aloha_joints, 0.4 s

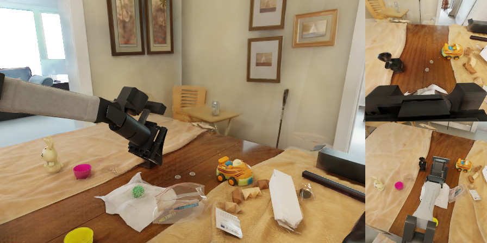R joints 12 128 109 -20 0 0, 581 121 104, 76 16 -63, 21 -98 0, 48. Camera 202 -449 424, 63 72 -28, 75 -66 0
[0.203, 2.229, 1.894, -0.350, -0.006, -0.002, 0.65]

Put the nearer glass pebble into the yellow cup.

[0.191, 2.367, 1.969, -0.247, -0.010, -0.004, 0.65]
